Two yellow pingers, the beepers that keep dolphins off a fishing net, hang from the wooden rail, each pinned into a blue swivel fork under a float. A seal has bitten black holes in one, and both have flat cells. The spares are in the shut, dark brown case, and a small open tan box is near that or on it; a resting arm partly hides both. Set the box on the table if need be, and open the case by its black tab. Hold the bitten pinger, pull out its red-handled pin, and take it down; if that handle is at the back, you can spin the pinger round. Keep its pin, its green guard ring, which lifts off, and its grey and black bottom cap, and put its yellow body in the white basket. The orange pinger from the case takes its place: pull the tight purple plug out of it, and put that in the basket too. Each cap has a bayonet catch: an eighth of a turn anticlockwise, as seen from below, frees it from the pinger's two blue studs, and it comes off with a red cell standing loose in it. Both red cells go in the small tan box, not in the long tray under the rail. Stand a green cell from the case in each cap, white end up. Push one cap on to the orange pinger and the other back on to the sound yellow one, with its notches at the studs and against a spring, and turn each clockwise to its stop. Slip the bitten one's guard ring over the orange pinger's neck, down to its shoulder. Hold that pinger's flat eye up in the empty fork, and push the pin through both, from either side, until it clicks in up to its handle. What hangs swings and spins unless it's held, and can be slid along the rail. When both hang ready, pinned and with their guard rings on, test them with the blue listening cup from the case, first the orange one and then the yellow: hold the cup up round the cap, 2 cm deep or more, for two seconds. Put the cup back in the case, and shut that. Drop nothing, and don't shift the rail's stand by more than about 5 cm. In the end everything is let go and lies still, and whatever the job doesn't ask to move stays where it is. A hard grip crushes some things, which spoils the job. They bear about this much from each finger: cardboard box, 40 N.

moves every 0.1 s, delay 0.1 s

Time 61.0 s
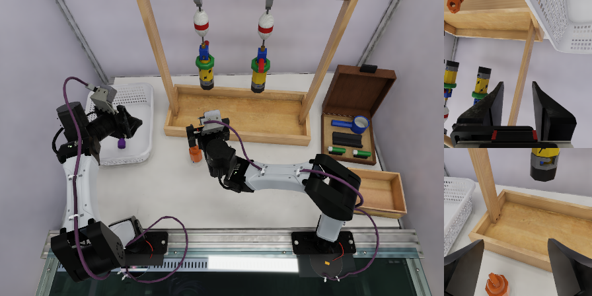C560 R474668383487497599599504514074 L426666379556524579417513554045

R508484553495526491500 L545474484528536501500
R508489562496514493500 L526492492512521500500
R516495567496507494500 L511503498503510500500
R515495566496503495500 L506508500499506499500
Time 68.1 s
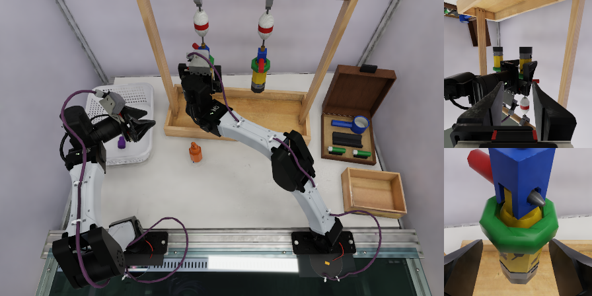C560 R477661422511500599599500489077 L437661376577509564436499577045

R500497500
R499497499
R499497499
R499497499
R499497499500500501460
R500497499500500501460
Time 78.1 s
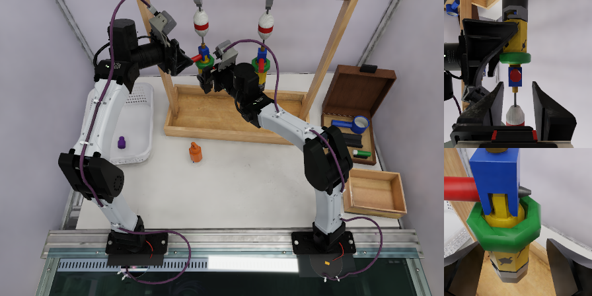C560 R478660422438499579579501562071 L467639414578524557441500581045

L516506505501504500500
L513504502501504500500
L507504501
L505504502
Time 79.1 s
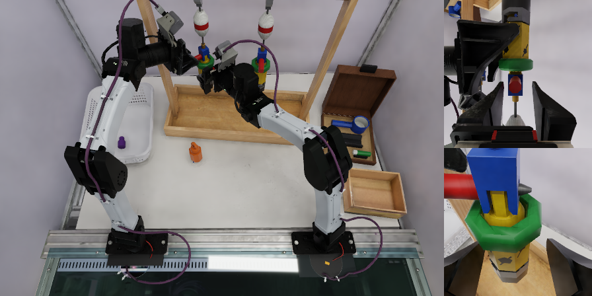C560 R477660422438500579579501562071 L471640415580524555443500582045

hold
hold
hold
hold
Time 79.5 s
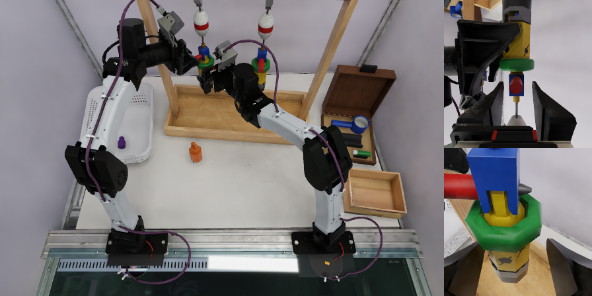C560 R477660422438500579579501562071 L471640415581523554444499583045

L499501500500500500461
L499501500500499500461
L499501500500499500474
L499501500499499500492
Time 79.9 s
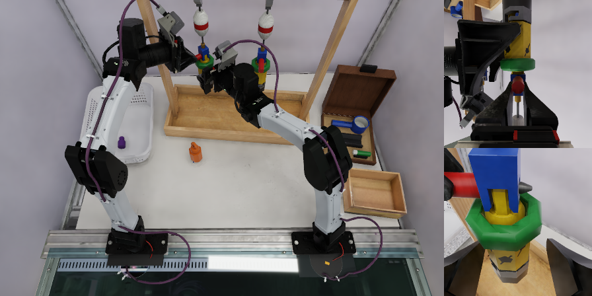C560 R477660422438500579579501562071 L471640415581523554445499583015

L499501500499499501492
L499501499499499501492
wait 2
R497498500500502500500 L499501499499497500490
R494498499500505500500 L499501498499495500490
R494498499500505500500 L499501499499495500490
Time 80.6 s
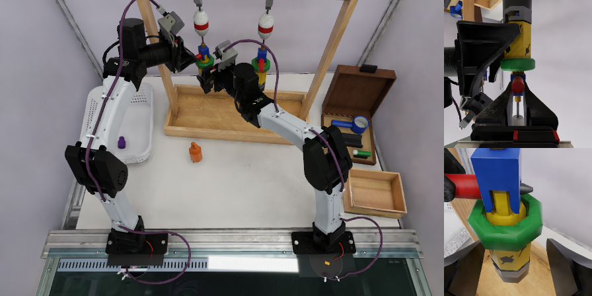C560 R477659423439499579579501561071 L472640415581523555444498583015

R494502498499504499500 L499501498499496500490
R497506499499503498500 L499501499498497500490
R500507501498503498500 L499502499498497499490
R501507501499502499500 L499501499
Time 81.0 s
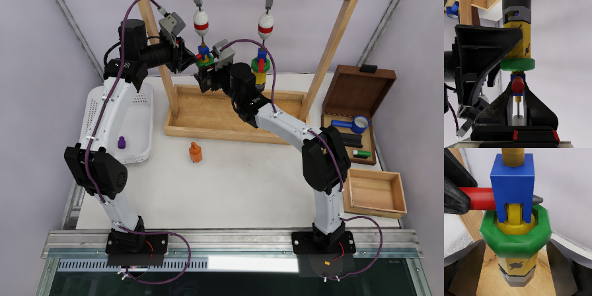C560 R476658422440498580580501560071 L472640415579523557442498582015

R500506501 L499501499
R500505500
R499505500
R499503499
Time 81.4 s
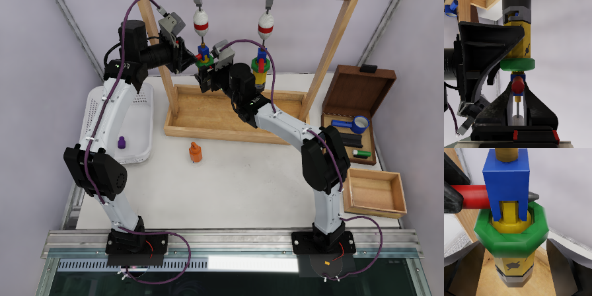C560 R476659423441499581581501559071 L472640415578523558441499581015

R499503499
R500502499
R500502499
R500502500
R500502500
R500502500
R500502499
R500502499
R500502500
hold
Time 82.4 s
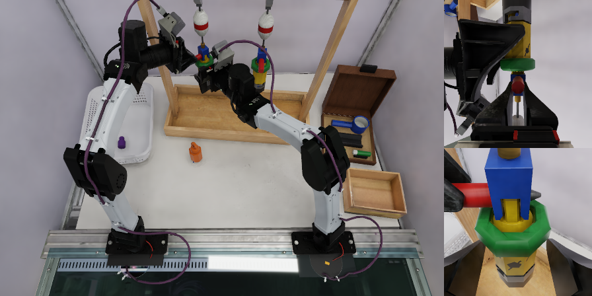C560 R476659422441499581581501559071 L471640415578523558441500581015

hold
hold
R500500500500500500460
R500500500500500500460 L500499500
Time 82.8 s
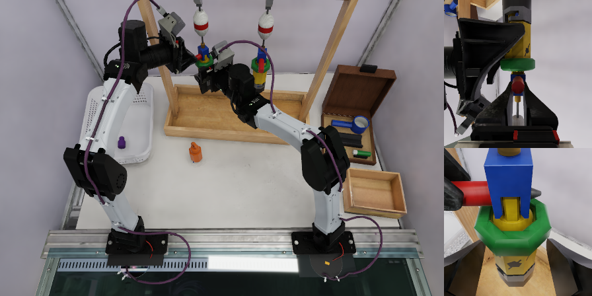C560 R476660422441499581581501559060 L471640415578523558441500581015

R500500500500500500470
R500500500500500500487
R508497506499504500486 L495500499499500501490
R517494512498508500486 L490499497498499501490
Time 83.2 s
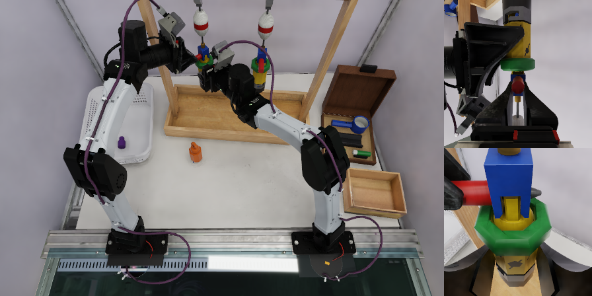C560 R476660422442499581581501558044 L471640415578523558441500581015

R520492515499509500490 L486499494
R523489517499510501490 L485499490
R522490516499510501490 L480499486
R524491517499511501490 L475499483
R522491516500510502490 L472499481
R520492515500509502490 L472500481
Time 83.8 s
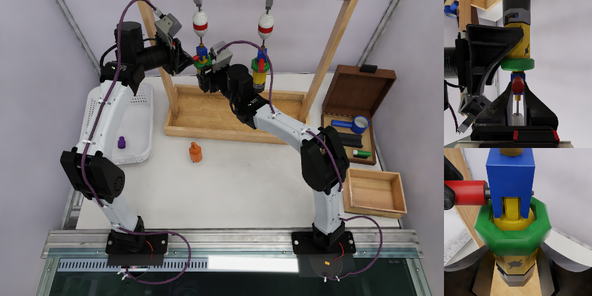C560 R474660421440500580580500560044 L468640412578524558440500580015

R517495513500507502490 L477499483500501501490
R516499512500505501490 L479500485
R512503509500504501490 L485501489
R503501501501500501490 L495499493502503500490
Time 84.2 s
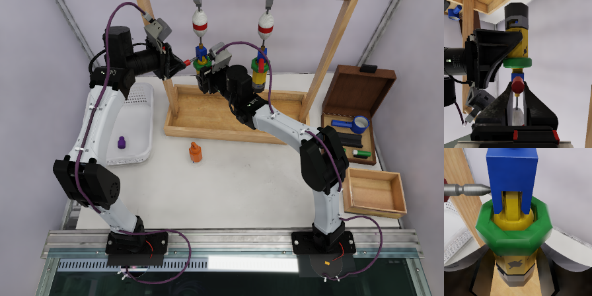C560 R476664422442503581581500558044 L461641409576526559439502579016

R498489498503499503490 L501494495504504499490
R499477499505499505490 L501489496505504499490
R499470499506499506490 L501484496507504499490
R499469499506499506490 L501483496507504499490
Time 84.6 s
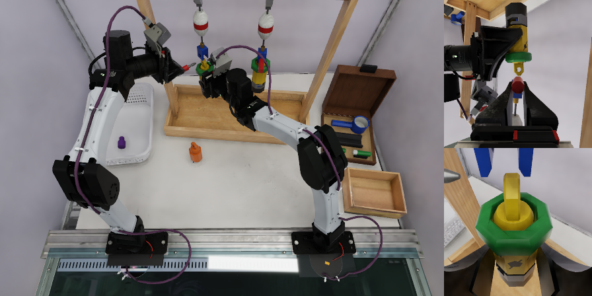C560 R476669422442507581581500558044 L461644408576528558439504579016

R499470499506499506490 L501483497507504499490
R499470499506500506490 L500483497507503499490
R500470499506500506490 L500485499506502499490
R500471499506500505490 L499488501505501499490
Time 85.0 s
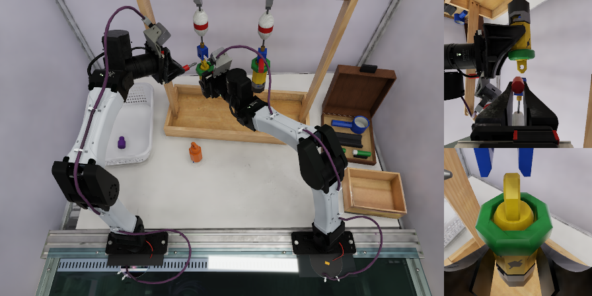C560 R476668422442507581581500558044 L462642407578526556441502581016

R499471499506500505490 L499491502504500499490
R500473499505500505490 L499495503
R500475499505500504490 L500496502
R500478498504500503490 L500498501
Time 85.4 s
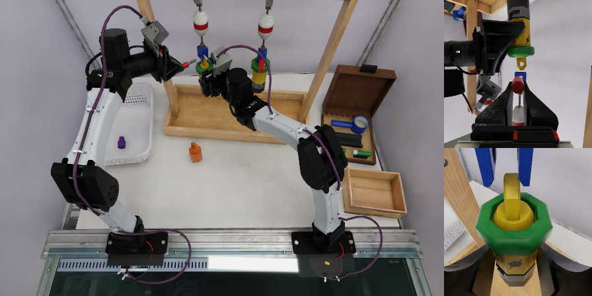C560 R476666423442504581581500558044 L462640407579523557442499581016

R501483498503500503490
R501488498
R501493498
hold
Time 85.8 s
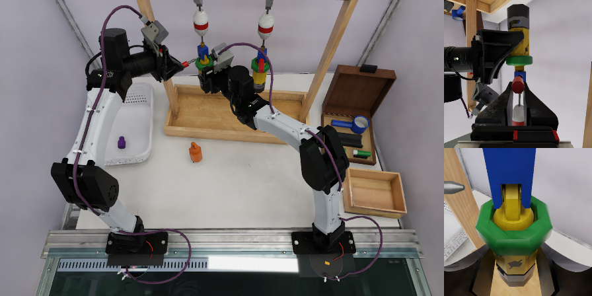C560 R476660422442499581581500558044 L462640407579523557442499581016

R499505500
R499506500
R499506500
R500506501
R500506501
R500506501
R500506501
R500506501
R500506501
R500512501500500500490 L485507490502499501490
R499519502502500501490 L471513480505499502490
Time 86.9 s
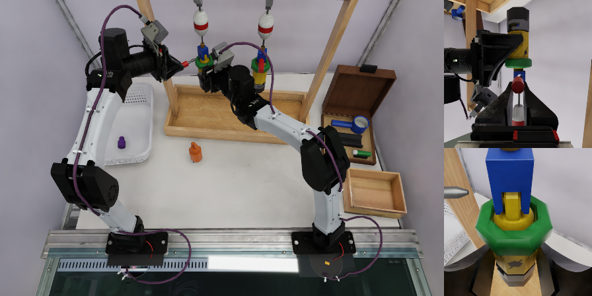C560 R476660422442498581581501558044 L461640407579523557441499581016

R495530498502496501490 L479529472507495502490
R490542495501493500490 L496541471509493502490
R502547475500478498490 L524552472509494501490
R515547457499465497490 L538556476508494499490
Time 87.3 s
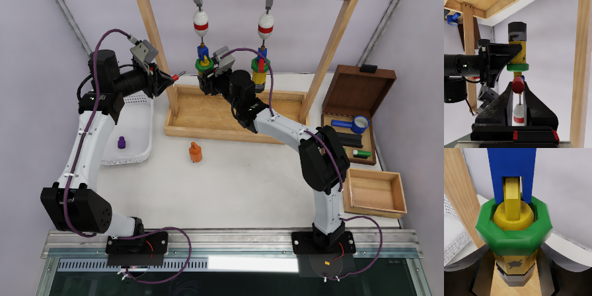C560 R474664420438494578578500562044 L457649395574521564436494577016

R531546444499458497490 L542557478507494497490
R546526442502458499490 L540556479507493495490
R548504439507458504490 L538554478506493494490
R543500433509456504490 L538551478506494493490
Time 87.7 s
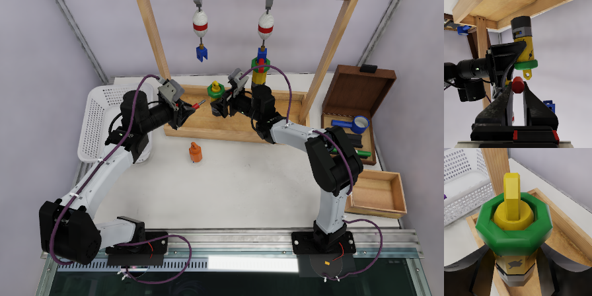C560 R488681407415502553553503585044 L472669383575518564436493576016

R542511435507458502490 L539550477504494492490
R544526439503461499490 L539550476503494492490
R533528461499475498490 L540552475501495492490
R520524479496488498490 L540556475498496493490
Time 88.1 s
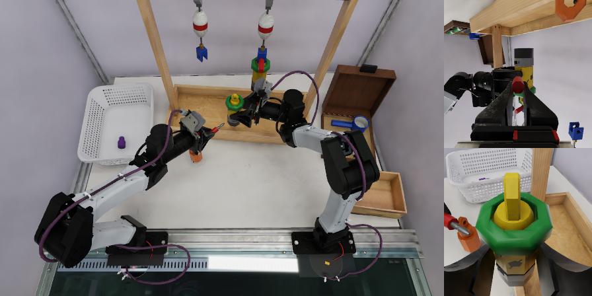C560 R501682393403497522522497597044 L486686372576514563437495577016

R507517489495496499490 L538558477498497494490
R502518492494498498490 L537555479498498495490
R502520493493499498490 L529556490500498496490
R502521493492499498490 L522556498500499497490
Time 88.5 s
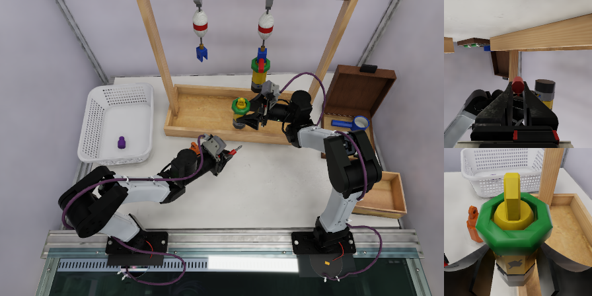C560 R503681392402496519519494598044 L501706363578517560439500579016

R503521494492500498490 L510549504501498498490
R503521494492500498490 L503541503501498499490
R502519495493500498490 L500529501501499499490
R502514498494500498490 L497527499500499501490
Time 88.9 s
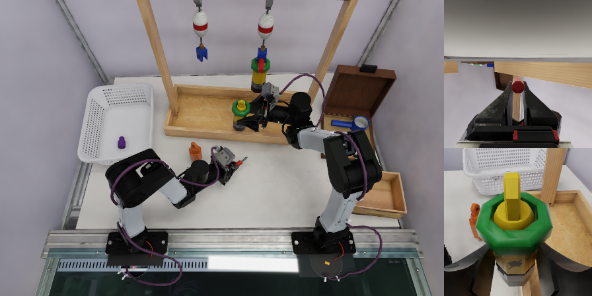C560 R503684391402497519519497598044 L503722364577520560438501579016

R501510500496500499490 L496520498
R501508500496500499490 L497513498
R501507500 L497506498
R501507501 L497506498
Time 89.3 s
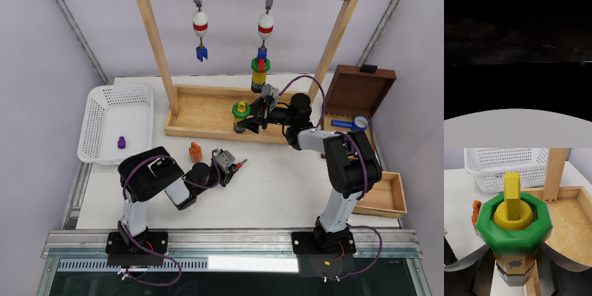C560 R503685391402498519519499598044 L503725364577521560438501579016

R500506500 L496508498
R500504501 L496508497
R500503500 L496509497
L496508497
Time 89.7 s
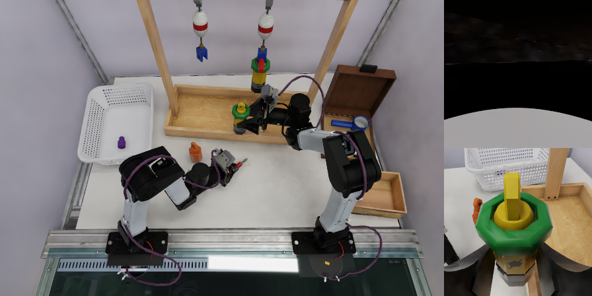C560 R503686391402499519519501598044 L503725365577520561438501578016

L497507497
L497505497
L498503497
L499502498
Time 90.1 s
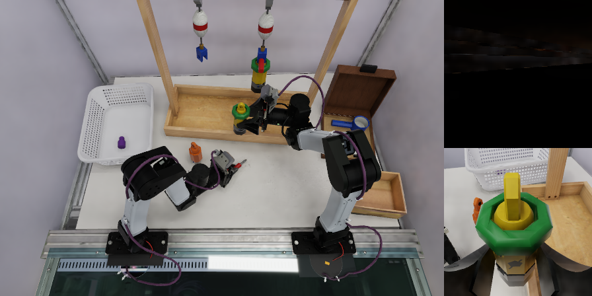C560 R503686391402499519519501598044 L502727364576521561437501578016

hold
hold
hold
L501500500500500500525
